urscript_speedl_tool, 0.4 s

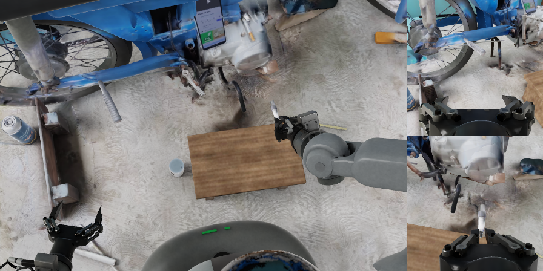R 205 1140 377, -19 81 56, 94 0 33, 11. L -308 1102 135, 8 59 81, 99 3 -12, 97. Camera 1483, 0 96 28, 100 0 0

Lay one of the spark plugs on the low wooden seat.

speedl(in_tool([-0.208, -0.017, 0.155, -0.06, -0.02, 0.11]), a=5) # right
rq_move(255) # right
speedl(in_tool([0.000, 0.000, 0.000, 0.00, 0.00, 0.00]), a=5) # left
rq_move(0) # left
